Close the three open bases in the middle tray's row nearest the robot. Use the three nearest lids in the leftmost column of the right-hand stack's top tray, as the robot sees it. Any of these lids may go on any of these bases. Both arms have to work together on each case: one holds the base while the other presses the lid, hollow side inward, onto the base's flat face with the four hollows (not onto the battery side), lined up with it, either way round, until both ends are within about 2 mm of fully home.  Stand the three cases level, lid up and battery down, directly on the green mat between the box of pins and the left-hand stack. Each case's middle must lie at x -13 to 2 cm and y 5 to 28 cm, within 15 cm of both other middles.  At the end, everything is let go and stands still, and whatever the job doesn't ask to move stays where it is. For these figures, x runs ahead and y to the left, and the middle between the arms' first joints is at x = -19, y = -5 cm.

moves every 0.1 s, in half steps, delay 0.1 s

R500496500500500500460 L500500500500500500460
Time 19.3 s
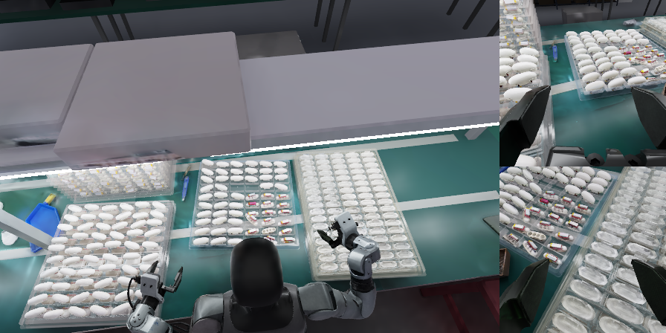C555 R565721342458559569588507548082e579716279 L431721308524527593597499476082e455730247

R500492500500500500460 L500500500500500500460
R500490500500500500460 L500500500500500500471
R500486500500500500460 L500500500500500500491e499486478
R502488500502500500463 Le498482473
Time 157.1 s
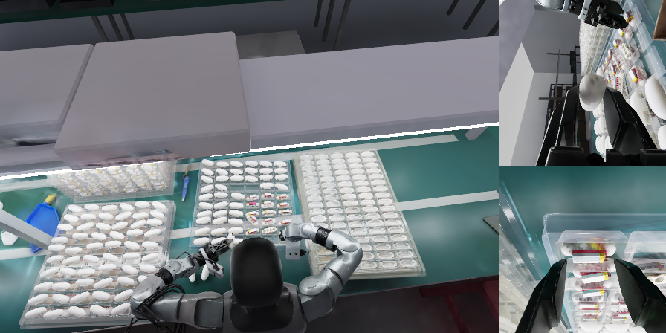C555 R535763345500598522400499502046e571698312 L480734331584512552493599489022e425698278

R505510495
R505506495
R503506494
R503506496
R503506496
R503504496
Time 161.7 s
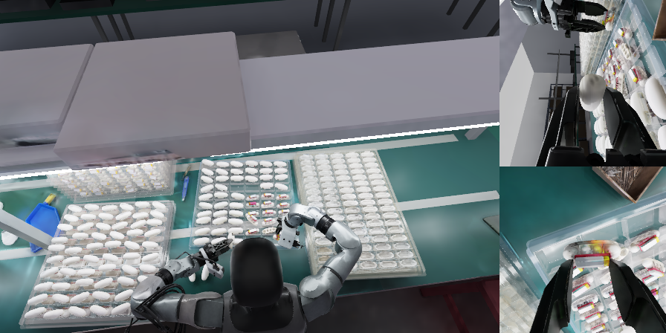C555 R526748341475596489408480534033e569693315 L480734331584512552493599489022e425698278

R465478489465524527490
R465478489467524527490
R465478489467524527490
R467478489468524525490
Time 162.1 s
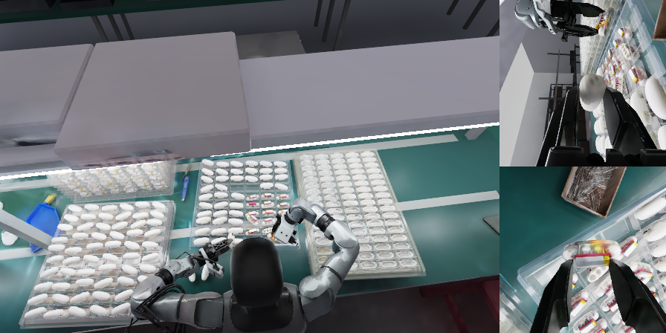C555 R521744339459588476418475551033e568694316 L480734331584512552493599489022e425698278

R467478489466526525490
R467480491465526527490
R467484491467526527490
R465486492467524527490
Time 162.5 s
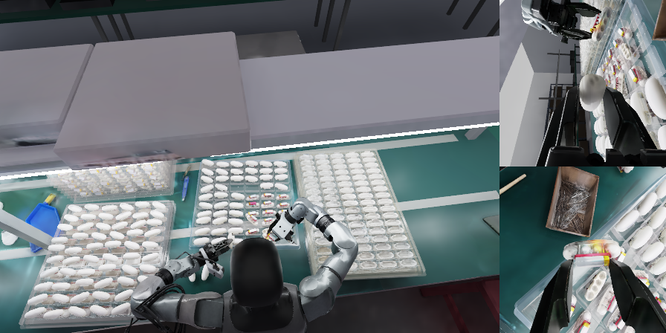C555 R515741338443575468430476567033e568696316 L480734331584512552493599489022e425698278

R467488493467524527490e498510500
R465488492467524527490e496512499
R469492489468524525490
R467492491468526525490
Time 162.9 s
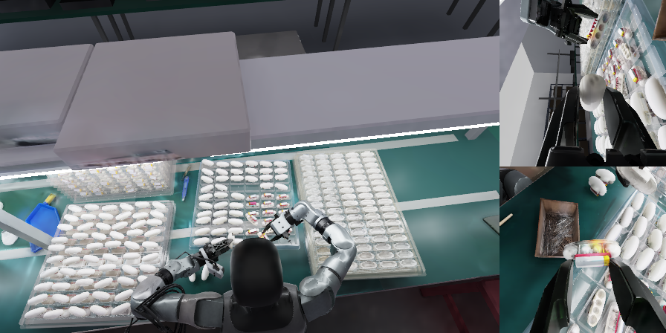C555 R510739336427559465444480581033e567699315 L480734331584512552493599489022e425698278

R467492491468524525490
R465490489467524527490
R465488490467524527490
R465486492467524527490
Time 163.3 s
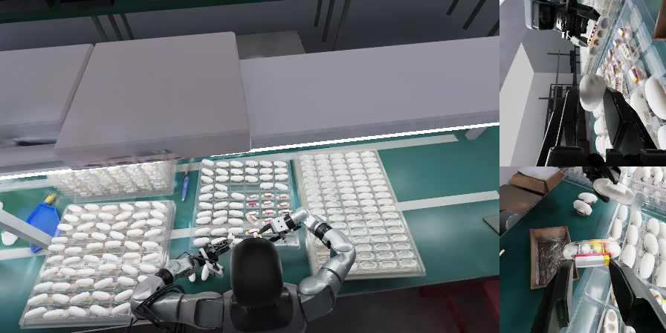C555 R505739335415541467460490591033e568703313 L480734331584512552493599489022e425698278

R465486492467522527490
R467486493467522527490
R467486491469524528490
R467488491469524528490
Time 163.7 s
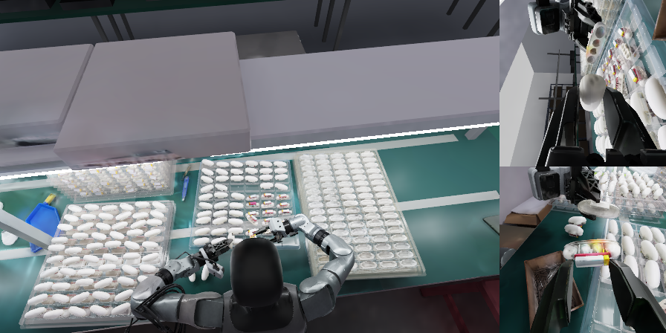C555 R500738334406522474474503597033e568707311 L480734331584512552493599489022e425698278

R463488490474520524490
R463488492479514519490
R471490493486508512490
R477492494493504507490
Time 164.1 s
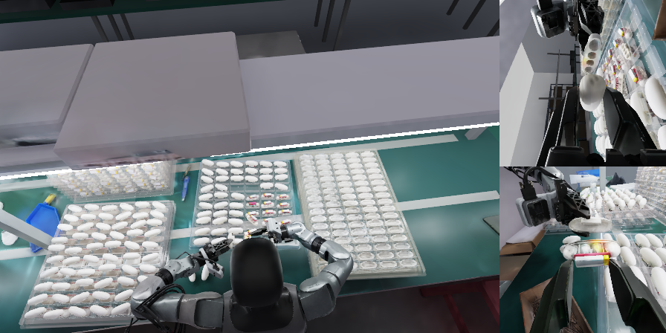C555 R494736333402508484485514598033e567711309 L480734331584512552493599489022e425698278

R479494493495502505490
R479496491
R479496491
R481498491
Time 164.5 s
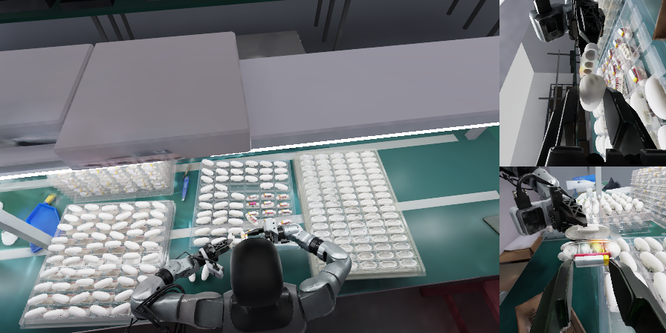C555 R491736333401505486487516598033e566712309 L480734331584512552493599489022e425698278

R479498491
R483498489
R488500488
R494500489
